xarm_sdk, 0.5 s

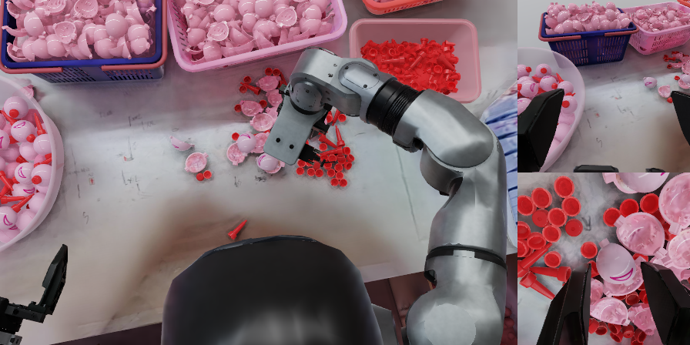R 288 -79 31, -12 8 -99, 60 80 -1, 34. L 155 280 189, 89 -36 -28, -37 -93 2, 82. Camera 114 10 725, 16 -2 -99, -15 -99 0
right.set_servo_cartesian([288.5, -78.6, 30.8, -179.3, -8.1, 142.8])
right.set_gripper_position(356)
left.set_servo_cartesian([155.1, 279.5, 188.7, 176.5, -73.7, -18.0])
left.set_gripper_position(850)

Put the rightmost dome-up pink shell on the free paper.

right.set_servo_cartesian([291.3, -79.8, 19.8, -179.7, -7.6, 142.2])
right.set_gripper_position(180)
left.set_servo_cartesian([155.1, 279.5, 188.8, 176.5, -73.7, -18.1])
